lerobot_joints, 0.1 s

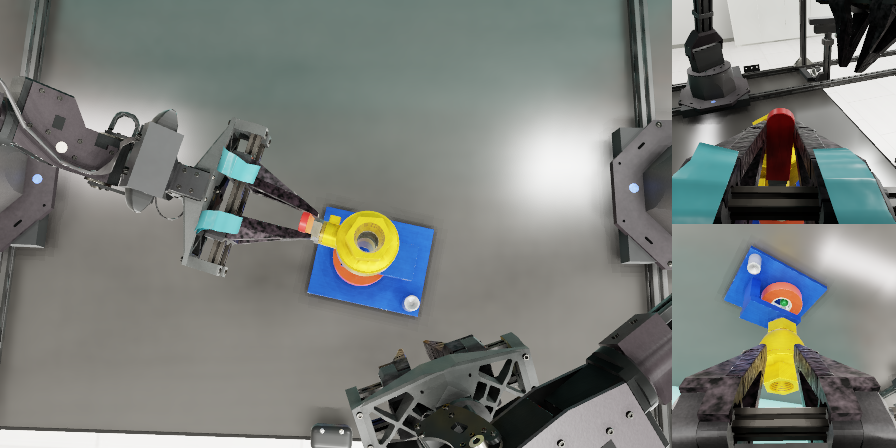R joints 37 21 -23 -18 97 -74, -216 -81 228, 30 10 -95, -34 94 0, 21. L joints -7 -3 51 11 -49 -4, -88 32 231, -28 -96 -1, -96 28 -5, 18. Camera -194 5 811, 18 -1 -98, 3 -100 1
{"right_j1.pos": 36.7, "right_j2.pos": 21.1, "right_j3.pos": -22.6, "right_j4.pos": -17.9, "right_j5.pos": 97.1, "right_j6.pos": -74.2, "right_grip.pos": 34, "left_j1.pos": -7.0, "left_j2.pos": -2.6, "left_j3.pos": 51.3, "left_j4.pos": 11.2, "left_j5.pos": -48.7, "left_j6.pos": -4.0, "left_grip.pos": 29}

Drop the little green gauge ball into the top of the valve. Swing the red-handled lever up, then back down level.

{"right_j1.pos": 36.7, "right_j2.pos": 21.1, "right_j3.pos": -22.6, "right_j4.pos": -17.9, "right_j5.pos": 97.1, "right_j6.pos": -74.2, "right_grip.pos": 33, "left_j1.pos": -4.4, "left_j2.pos": -2.3, "left_j3.pos": 50.9, "left_j4.pos": 13.3, "left_j5.pos": -49.3, "left_j6.pos": -10.6, "left_grip.pos": 8}
